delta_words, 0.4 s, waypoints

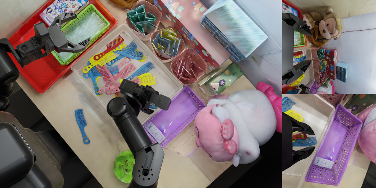R 53 1249 57, 35 92 -16, -39 -2 -92, 50. L -197 1036 332, 82 29 49, 51 -1 -86, 94. Camera 1262, 0 100 8, 100 0 0

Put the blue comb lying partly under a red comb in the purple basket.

R up 2 tipaway 0 close 11
